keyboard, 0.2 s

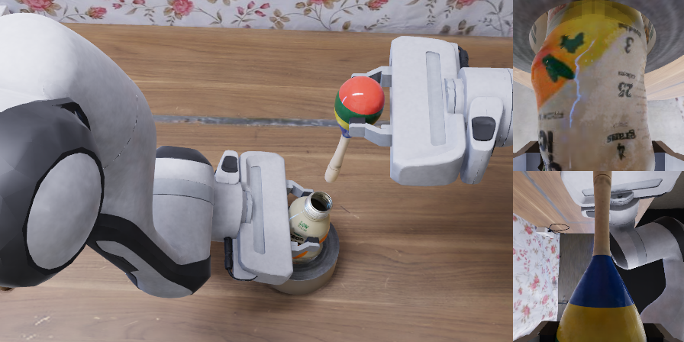R 119 508 464, -99 10 13, -13 1 -99, 54. L 77 744 452, 96 26 5, -4 -4 100, 66. Camera 863, 0 81 59, 100 0 0

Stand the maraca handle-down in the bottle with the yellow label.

R> a2 r1 s6 x7 L> x6
